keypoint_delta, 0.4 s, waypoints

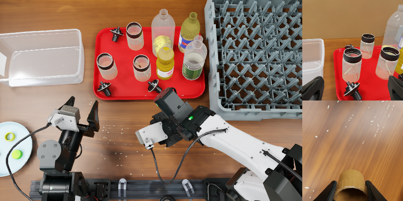R -3 813 159, -49 87 0, -42 -24 88, 31. L -209 709 225, 21 10 97, 98 -6 -21, 71. Camera 889, -2 95 31, 100 2 0

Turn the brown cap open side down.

R525467515383386515429418464 L543462510590531386668441466
